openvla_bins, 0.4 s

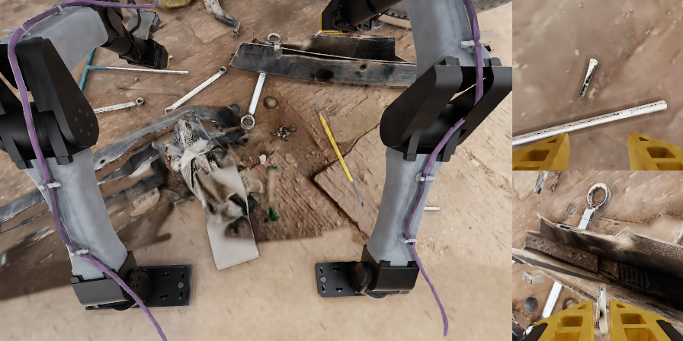R 168 -346 563, -46 -12 88, 89 -8 45, 6. L -281 -313 660, 16 -17 97, 97 23 -12, 36. Camera 584, 2 -33 -94

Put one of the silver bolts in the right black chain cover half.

128 128 128 128 128 128 0 128 128 128 128 128 129 100
